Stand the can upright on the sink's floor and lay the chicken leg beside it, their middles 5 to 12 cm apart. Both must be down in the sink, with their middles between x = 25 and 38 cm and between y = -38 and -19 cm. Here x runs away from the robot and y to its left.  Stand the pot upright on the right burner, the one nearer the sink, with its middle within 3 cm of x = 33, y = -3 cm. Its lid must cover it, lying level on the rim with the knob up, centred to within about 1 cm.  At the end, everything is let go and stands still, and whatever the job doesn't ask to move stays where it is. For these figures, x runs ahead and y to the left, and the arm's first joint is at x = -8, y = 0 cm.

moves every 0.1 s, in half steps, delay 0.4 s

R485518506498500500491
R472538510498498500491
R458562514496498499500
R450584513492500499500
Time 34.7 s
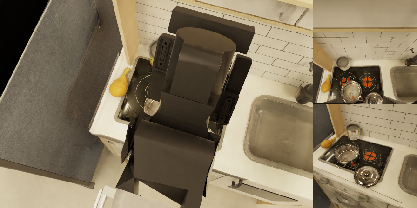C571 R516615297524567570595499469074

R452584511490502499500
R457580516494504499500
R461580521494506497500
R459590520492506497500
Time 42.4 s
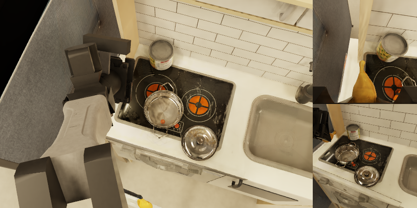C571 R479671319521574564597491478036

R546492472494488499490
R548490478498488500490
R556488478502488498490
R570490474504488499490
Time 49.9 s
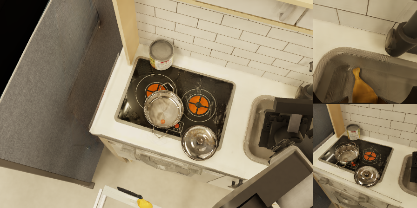C571 R578695295516573567599489489055

R483436493
R486408498
R479388503502496498500
R469388506502492500500
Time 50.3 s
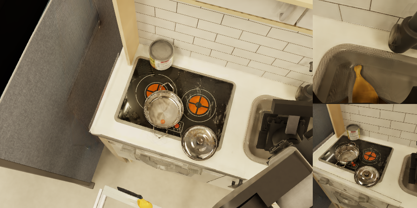C571 R576696294514575565599491489055

R445406502503484507500
R427422502505478509500
R407444501503478510486
R395458503499478510486
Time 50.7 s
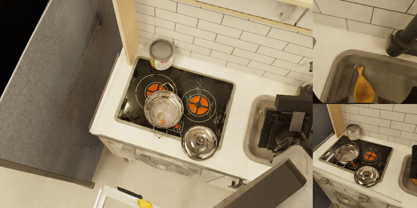C571 R575685293513575565599492490055

R402466506499482508500
R406468511497484506500
R410466509495490503500
R410466509492492503500
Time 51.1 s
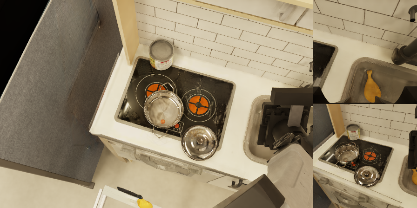C571 R566674294506574567600494497040

R410470507490496501500
R412474506488498500500
R415478500486502502500
R415482500486502502500
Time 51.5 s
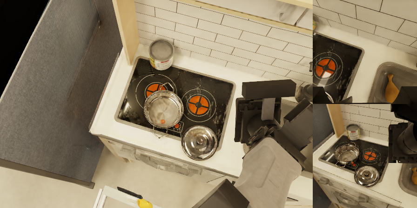C571 R550671296497576565600497508040

R421484499488502500500
R432488494488502500500
R444490494490504501500
R471488494492506499500
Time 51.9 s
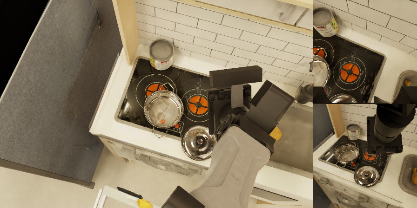C571 R536668299493579560599498514040

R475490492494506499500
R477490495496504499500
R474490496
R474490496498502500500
